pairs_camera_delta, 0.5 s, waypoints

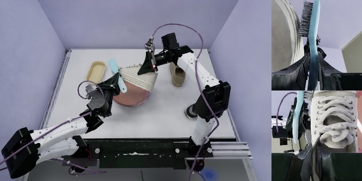R 20 -92 719, -95 24 19, 24 17 96, 6. L -89 -70 693, 8 -90 44, -29 -44 -85, 16. Camera 849, 0 -50 -86

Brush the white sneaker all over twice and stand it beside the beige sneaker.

R: position x=+0 y=-1 z=-2 rotation rx=+0.5 ry=-0.5 rz=-0.3 grip=-6 | L: position x=+68 y=+61 z=-28 rotation rx=+2.7 ry=-5.7 rz=+18.6 grip=-16
